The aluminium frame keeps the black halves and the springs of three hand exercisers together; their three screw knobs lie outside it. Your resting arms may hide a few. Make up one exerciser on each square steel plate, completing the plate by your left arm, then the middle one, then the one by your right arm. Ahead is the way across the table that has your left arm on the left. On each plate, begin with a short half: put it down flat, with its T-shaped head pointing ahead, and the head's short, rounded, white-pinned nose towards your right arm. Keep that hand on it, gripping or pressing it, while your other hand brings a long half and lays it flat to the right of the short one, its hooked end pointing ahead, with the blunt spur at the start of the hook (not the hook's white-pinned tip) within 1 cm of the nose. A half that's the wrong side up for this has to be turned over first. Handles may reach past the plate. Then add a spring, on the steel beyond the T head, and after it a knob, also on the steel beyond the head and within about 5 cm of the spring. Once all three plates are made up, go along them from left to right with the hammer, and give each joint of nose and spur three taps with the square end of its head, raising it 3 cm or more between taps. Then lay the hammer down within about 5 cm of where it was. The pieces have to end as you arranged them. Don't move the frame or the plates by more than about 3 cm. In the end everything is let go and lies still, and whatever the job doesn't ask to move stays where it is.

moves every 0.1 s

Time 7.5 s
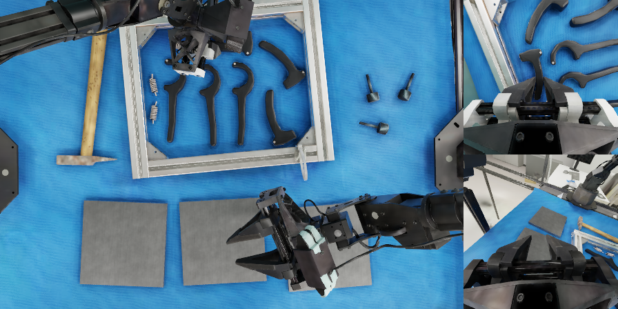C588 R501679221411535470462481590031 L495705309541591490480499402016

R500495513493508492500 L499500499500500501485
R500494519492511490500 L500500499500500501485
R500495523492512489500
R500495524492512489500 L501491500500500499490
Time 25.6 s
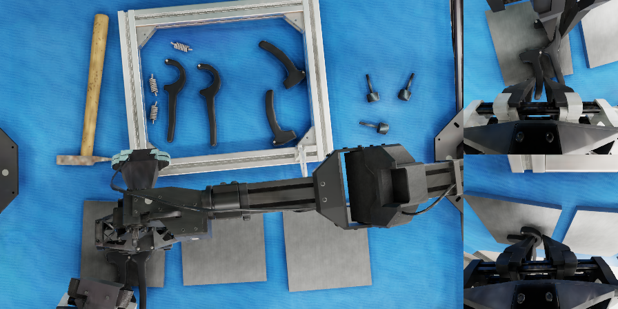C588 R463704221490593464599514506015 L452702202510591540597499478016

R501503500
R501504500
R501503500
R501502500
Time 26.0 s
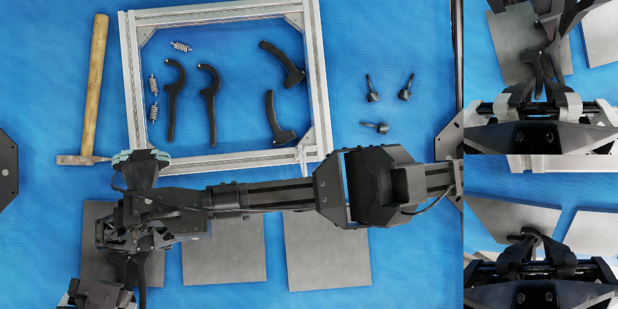C588 R463704221490593463599513506015 L452702202510591540597499478016

R501502500
hold
hold
R501501500500500499521
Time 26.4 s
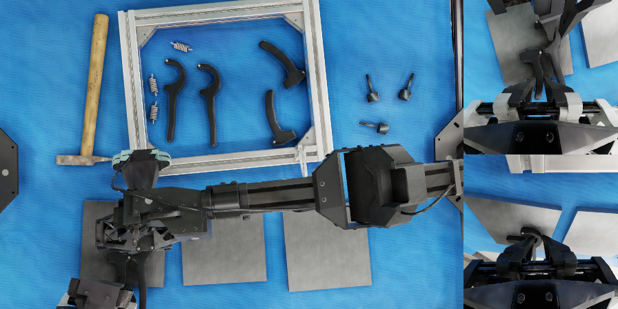C588 R463704221490593463599513506016 L452702202510591540597499478016

R501500500500499499521
R500499500500500500516
hold
hold
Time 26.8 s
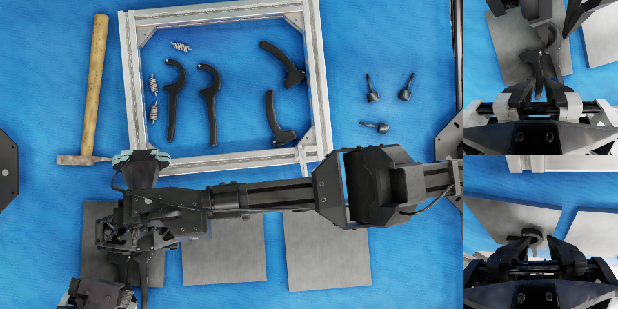C588 R463704221490592463599513506034 L452702202510591540597499477016

hold
hold
L500500501500499500521
L499500500500500500521
L499500500500500500516
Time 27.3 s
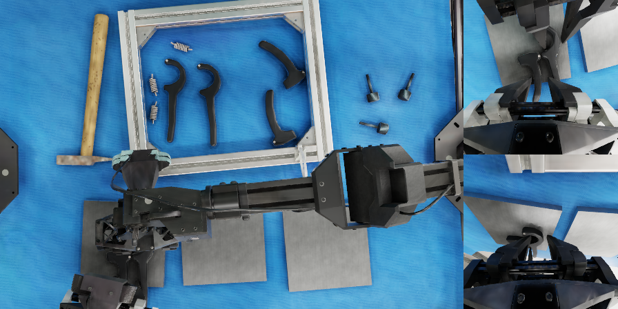C588 R463704221490592463599513506034 L453703204510591541598499479034

L496499495
L495500495
L495500495
L495500496
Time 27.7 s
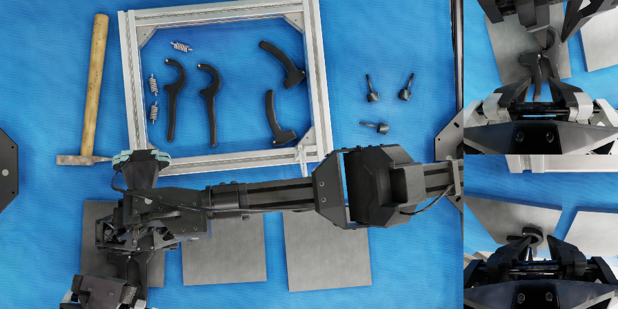C588 R463704221490592463599513506034 L453703203510591541598499478035

R501492504 L498491492499501499500
R502485506 L500483489498500498500
R502471509500500501505 L500474488497500498520
R501458513501500503505 L501466488497500499520
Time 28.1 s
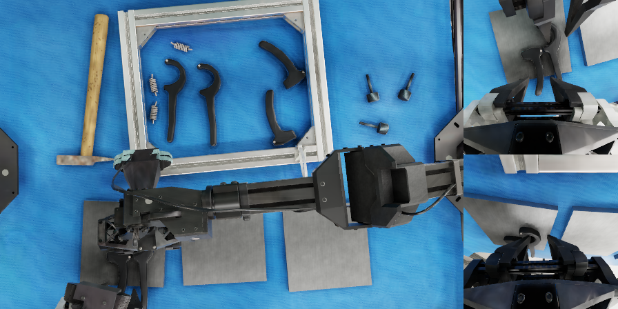C588 R465703222492593464599511507037 L451699201510591540597500478049

R506448515503500503500 L491473492497504502511
R513445518504500503500 L482483496497507504500
R510457516503501502500 L484490498497506503500
R514462518504501503500 L479495504497506504500
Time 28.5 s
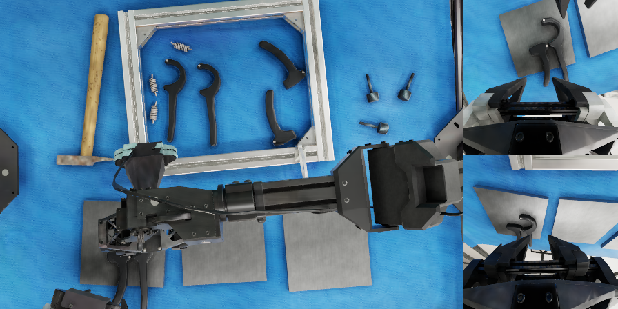C588 R469692225492594468599511508038 L446694199508592538596504471055

R521465521505500502500 L473497508496508505500
R524461523506500503500 L469498509496509506500
R527464525507500504500 L475498519496509506500
R531472527507500503500 L481499530496509506500
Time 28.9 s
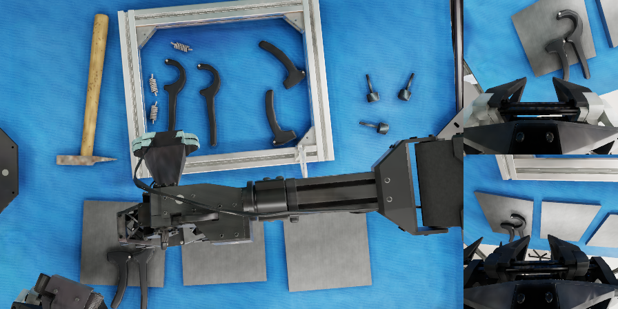C588 R479684230492597475599510510038 L435694204505594533591510459055

R530477526507499503500 L486499535495508506500
R530483526507499502500 L496499539495507505500
R532488526507500502500 L503500541496507505500
R532491526506500502500 L506500542496507505500
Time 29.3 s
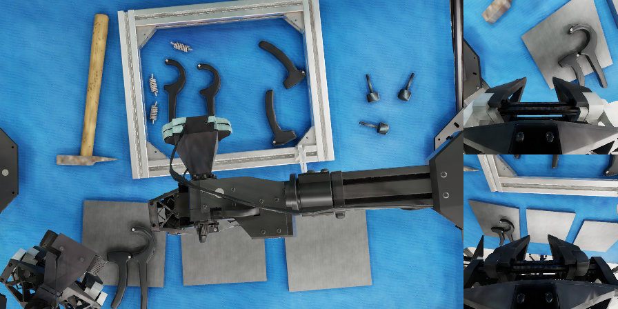C588 R490681237492598483599510512038 L433694217501596528584514447055

R532492527507500502500 L509500542496507505500
R533494527507499502500 L511500541495507505500
R532494526507499502500 L512501540496507505500
R532495525507499501500 L515500539496507505500
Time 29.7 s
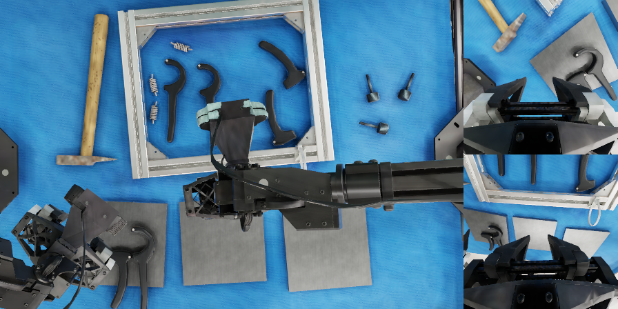C588 R502680244492599491598510515038 L437694230497597522575517436055

R532496526507500501500 L518499538495507504500
R532497525507500501500 L519498538495506503500
R533497526507500501500 L519500539495506504500
R534498525507499500500 L518501539495507505500
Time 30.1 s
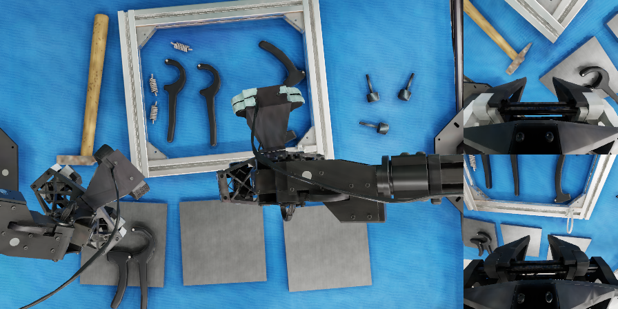C588 R513680251491600499598509516038 L442694244493598517566517427055

R533498525507499500500 L520502538496507505500
R533499525507499500500 L521501537495507504500
R533499525507499500500 L522501537495507503500
R533500524507499499500 L523499538495506503500
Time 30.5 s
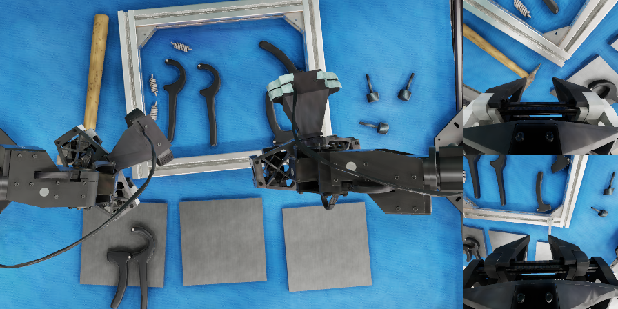C588 R525680258491599506598507519038 L448695256489599512555516418055

R534501524507500499500 L524499538495507503500
R534501525508500499500 L524498539495507503500
R534501524507500499500 L523498538495507503500
R534503524507500499500 L524498538495507502500
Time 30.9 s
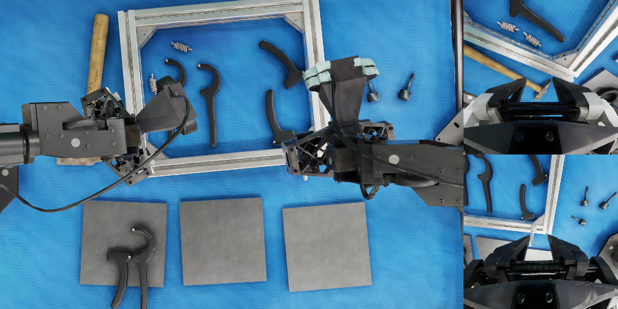C588 R537680265491599515598506521038 L454695269485599507544513411055

R535505524507500499500 L524498538494507502500
R534507523508500498500 L524498538494507502500
R534512523507500498500 L523497538495506502500
R535517523507500498500 L522497536495507502500
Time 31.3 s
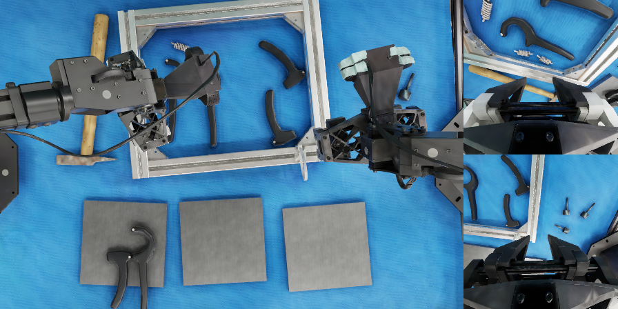C588 R547681271491597522597504523038 L460695279481598502535508407055

R535520523507500498500 L522496535495507502500
R525515516505500498500 L516497525497504500500
R523517515505500498500 L513499520497503500500
R527522516506501498500 L514502518496504500500
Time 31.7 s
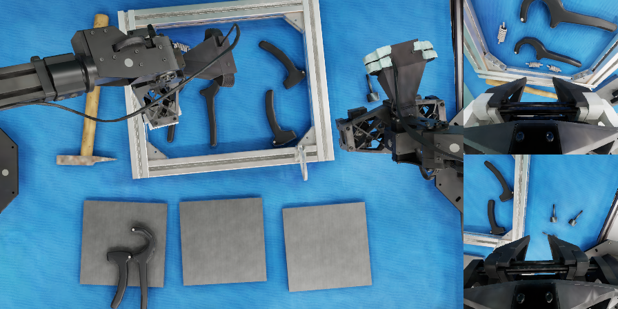C588 R556686277491596528597502524038 L465695287478598498526504404055

R531526518507501497500 L513504519496505500500
R528528516506500496500 L510503516498502499500
R524528513505500496500 L507503512
R520525511504500496500 L506502508499500498500
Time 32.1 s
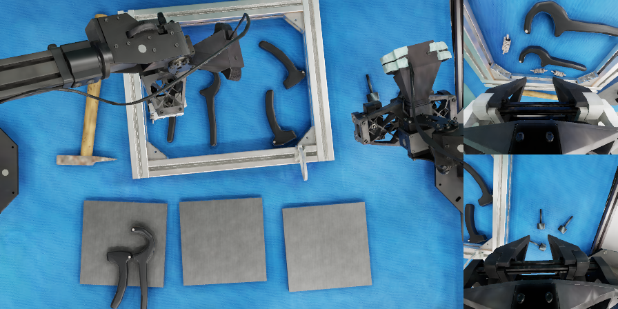C588 R565695282491593535597500525039 L467697291476597495521500402055

R515518508503500496500 L505500507
R511514505502500496500 L502503506
R508511504501501497500 L500507504500498499500
R507510503500501497500 L497509504
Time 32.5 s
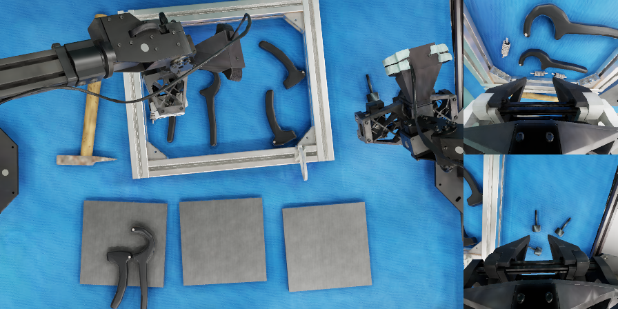C588 R567699283491593537597499526039 L468699291476597495520500402055

R506509503500501497500 L496507504
R504507505 L497504504
R501506506501501499500 L499501504
R498505507501502500500 L499500504
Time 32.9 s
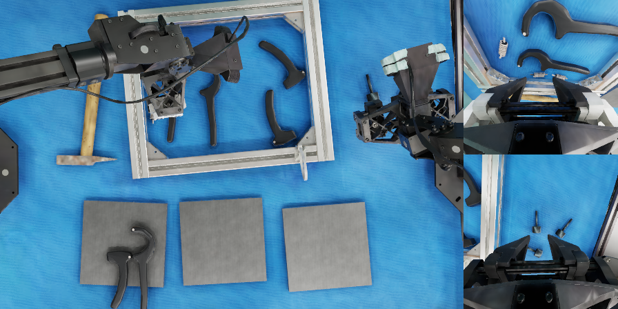C588 R567700283490592537597500526039 L467701291476597495520500402055

R497505507501501501500 L499500504
R498504507 L500499503
R501504505
R502503504
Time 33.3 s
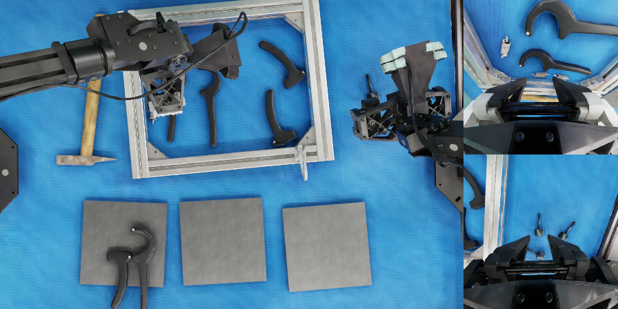C588 R565701284488592538596502526039 L466701292476597494521499402055

R503503503
R503503503500502498500
R503503503500502498500
R502502503
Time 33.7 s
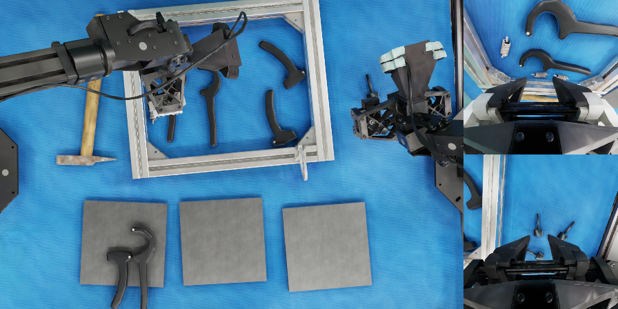C588 R566701285490592537597501525039 L466701292476597494521499402055

R501500502
hold
hold
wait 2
L499504500
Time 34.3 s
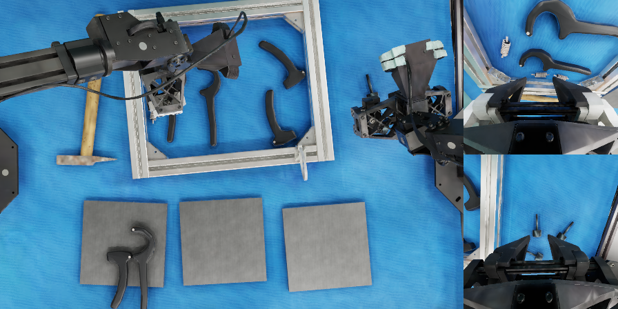C588 R566701285490592538597500525039 L466701292476597494521499402055

L498507500
L497509500
L496510499
L496511499
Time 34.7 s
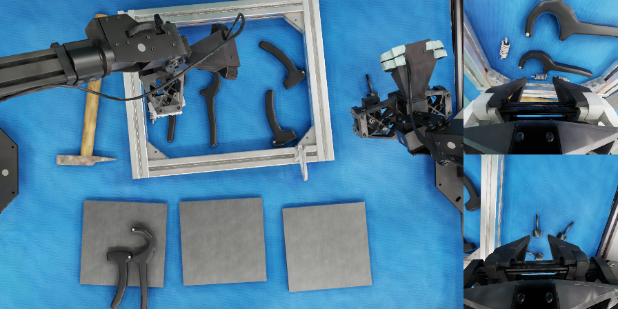C588 R566701285490592538597500525039 L466703292478597495521500402055

L496512500
L495512500
L496509499
L497506499
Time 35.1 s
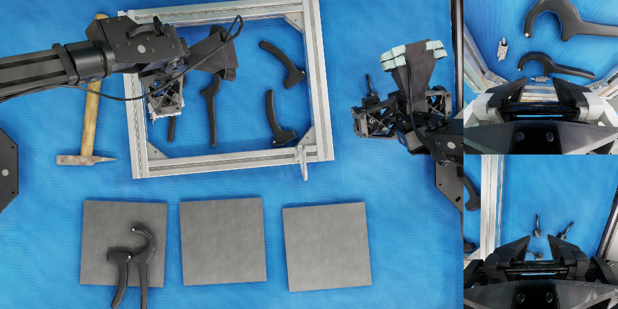C588 R566701285490592538597500525039 L466705292478597495522500402055

L498505499
L498505499
L497505499
L497505499
L498503499
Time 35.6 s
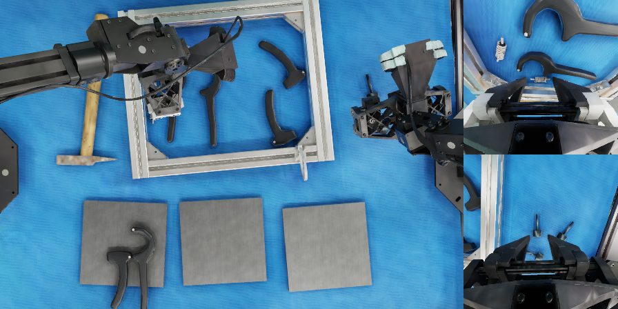C588 R566701285490592538597500525039 L465706292477597494522499402055

hold
hold
hold
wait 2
L500500500500501501460
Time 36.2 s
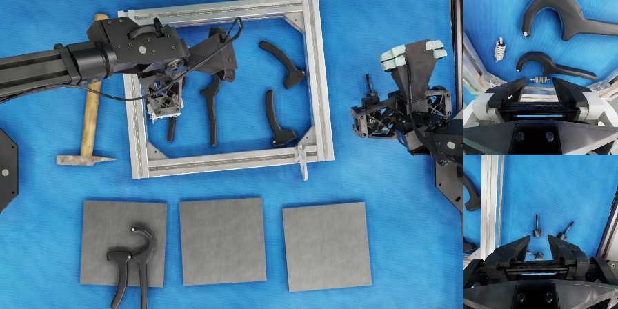C588 R566701285490592538597500525039 L465706292477597494522499402055

L501500500500501500460
L500500501500500500460
L501499501500500500477
L501499500500500500477
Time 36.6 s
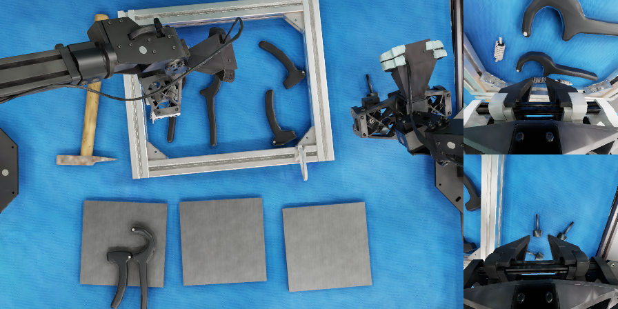C588 R566701285490592538597500525039 L465706292476597494521499402024

L501499500500501500477
L505490502501500498490
L508480503501499496490
L508468503502500496490
L506458503502500496490
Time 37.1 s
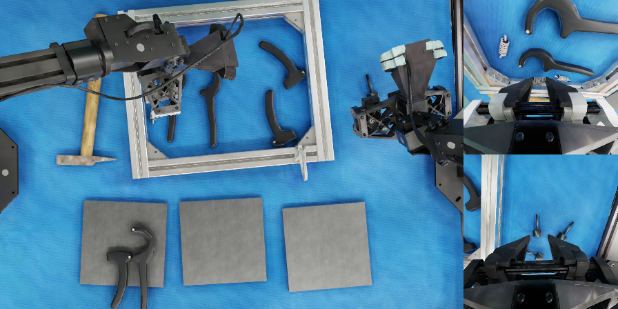C588 R566701285490592538597500525039 L465703292477597495522500402024

L501464496502496497490
L497473490502492498490
L494484480504486497490
L491492470504482497490
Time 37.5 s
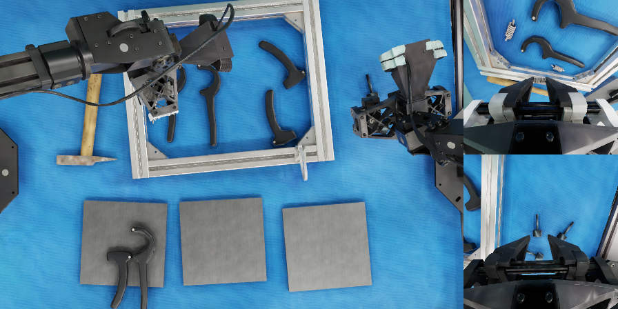C588 R566701285490592538597500525039 L464694289479598495535503406024

L491496462505481496490
L490498458504481496490
L494497470503489497490
L493498471503488497490
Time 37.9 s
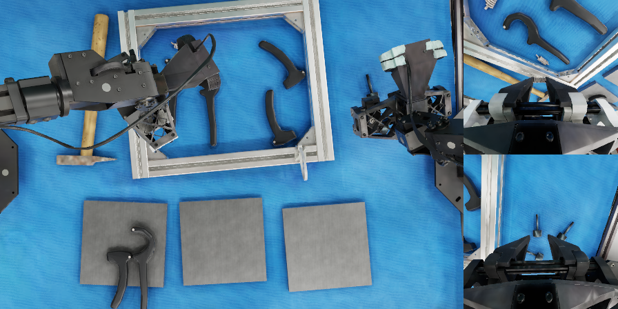C588 R566701285490592538597500525039 L461693277483598496554506416024

L490499467503484496490
L492499474502488497490
L492499470502488497490
L489500466503484497490
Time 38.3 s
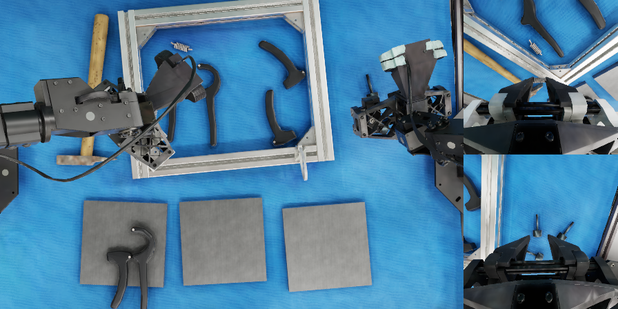C588 R566701285490592538597500525039 L459693268487599497570507429024

L492499473502489498490
L492499471502489498490
L489500467502484497490
L491500474502488498490
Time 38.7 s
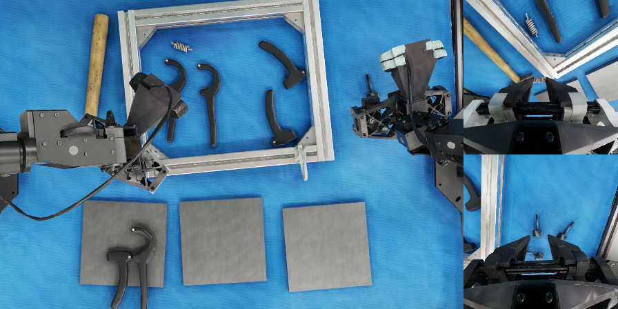C588 R566701285490592538597500525039 L456693258490599498582507443024

L491500471502488498490
L489501467502484497490
L491501473501489497490
L490501471501489498490
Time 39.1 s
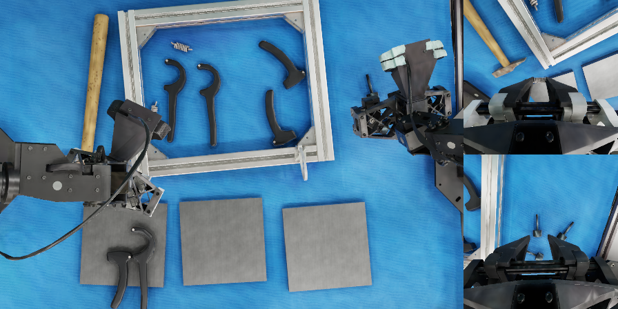C588 R566701285490592538597500525039 L454693248493600499591506458024

L488501468502484498490
L490501474501489498490
L489502471501489498490
L488502469501483498490
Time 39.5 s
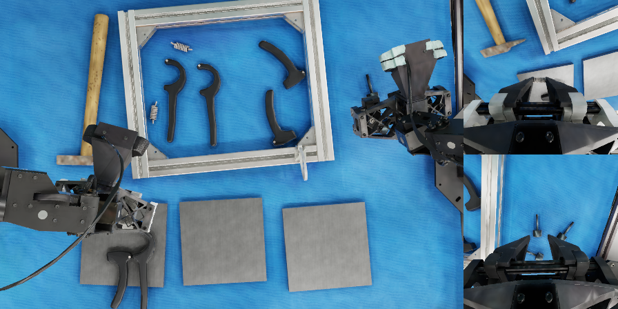C588 R566701285490592538597500525039 L451693239496600500597504477024

L490501474501489499490
L489501473501489498490
L488502472501484498490
L490502477501489498490
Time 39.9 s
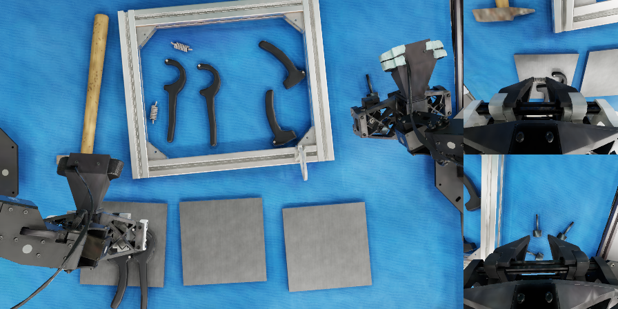C588 R566701285490592538597500525039 L448693229499600500600501496024

L490509481501491499490
L491515487502489500490
L492514489502492501490
R496501501 L493514494502497501490
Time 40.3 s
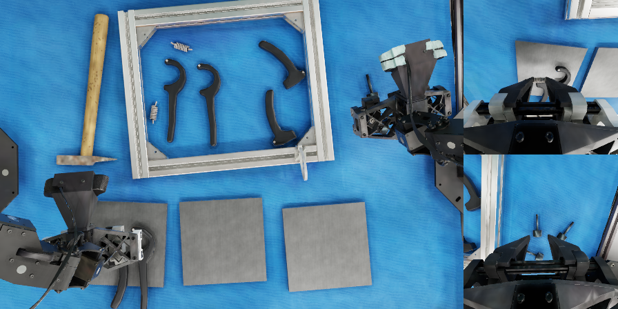C588 R566701285490592538597500525039 L447695224501600501600499508024

R492502501501501501500 L494514498501498501490
R493506502 L495514500
R497508503 L496512500
R498508502500499500500 L496510500
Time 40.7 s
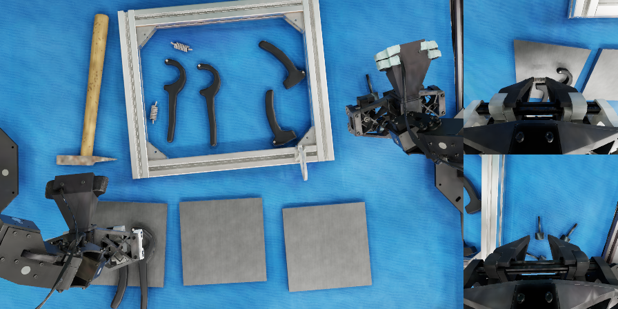C588 R564703286490592539597501524039 L447698223502600501600498509024

R500508503 L495509500
R502509503 L495509500
R503509503 L495509500
R504508503 L495508500
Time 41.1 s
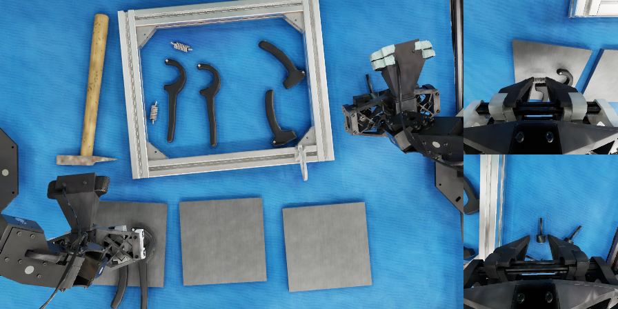C588 R563706287489592539597501524039 L447700223502600501600498510024

R505506502 L495507500
R506503501 L494506500
R506502500 L494505500
R506502500 L494505501
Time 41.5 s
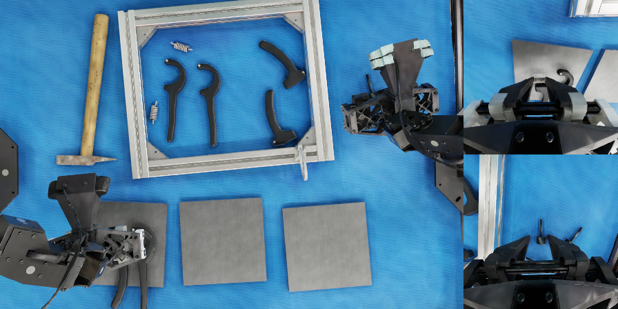C588 R563706287489592539597501524039 L447700223502600501600498510024

R506502500 L495504501
R506502499 L496504501
R504502500 L498502500
R503501500
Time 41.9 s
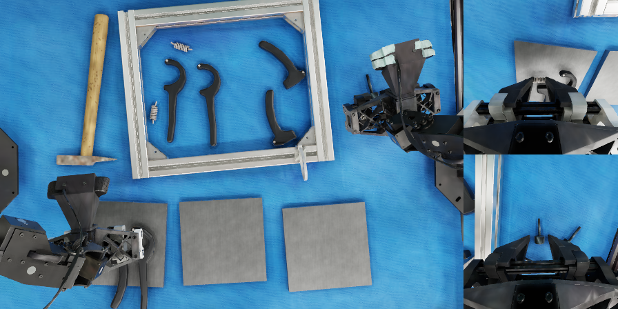C588 R564707287490592538597500524039 L446701223500600502600499509024

hold
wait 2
R497492499500500501500 L503491497502500498490
R493484498501500503500 L506482493505500497490
R493471495501499503500 L507473486512501498490
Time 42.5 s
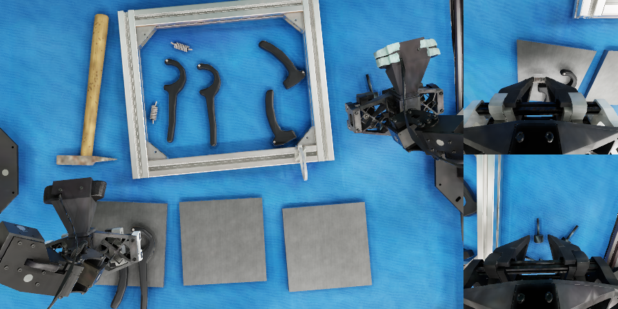C588 R565704287490592539597501522039 L446699222500600507599499510024

R492462491 L507468481518502499490
R484459490498499502500 L506475478520502500490
R476460491495500503500 L505483478519502500490
R475468493495500503500 L506489482514501500490
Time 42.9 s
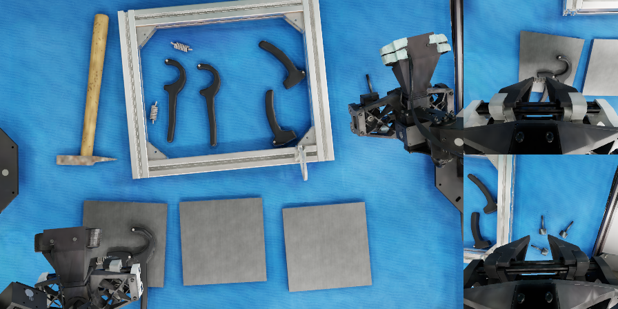C588 R562692284490593536597502522039 L447692215499596530600499509024

R468477492495500502500 L506492483514501500490
R459483490494500501500 L506494483515501500490
R458487489494499501500 L505495483514501500490
R456490488494498502500 L504499485512501499490
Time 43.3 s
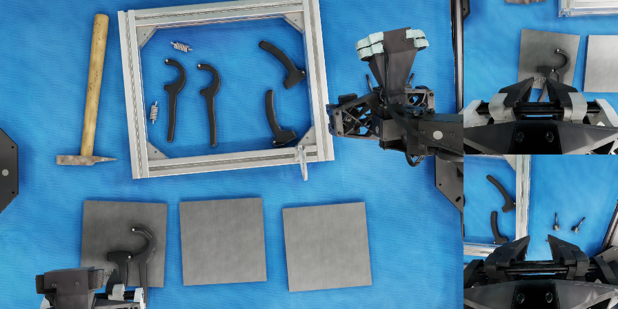C588 R552688282491595529598503520039 L448692210498589546600499508024

R454492487494498502500 L505503488512501499490
R452493487494499502500 L505504489511501500490
R451492486494499503500 L504504492507501500490
R451492484494498503500 L503503495503500499490
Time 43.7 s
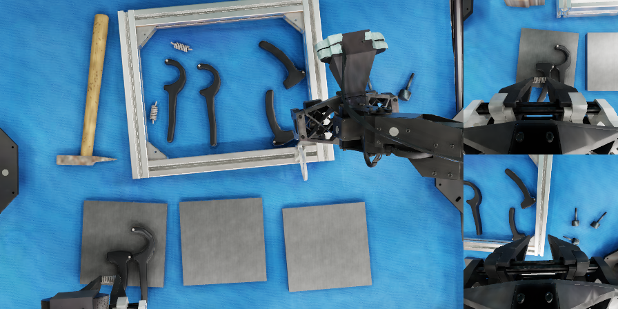C588 R538687278491597522598505518039 L448695207497582557600499507024

R452492484494498503500 L504503496
R452492482494498503500 L503503498501500499490
R452491482494499504500 L502504499
R452491481494498504500 L501504499500500500490
